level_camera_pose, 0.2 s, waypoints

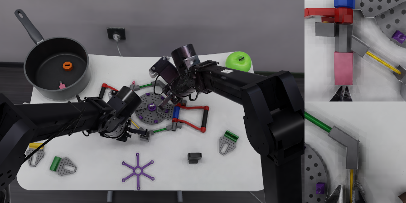R 71 824 415, -29 92 26, 67 0 74, 12. L -85 822 286, 5 97 22, 98 0 -21, 0. Camera 841, 1 91 42, 100 -2 0
R518706354471592526567500574012 L479705321505597522598500479000

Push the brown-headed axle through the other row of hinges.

R518702354472593525570501572012
